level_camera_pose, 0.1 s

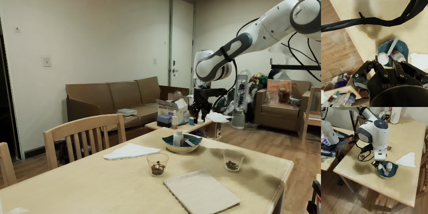R 201 319 1061, -1 100 3, -87 1 -49, 43. Camera 459, 0 23 97, 100 -1 0
R550580515499600503413501451043

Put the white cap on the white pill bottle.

R534581512500600501418501443004
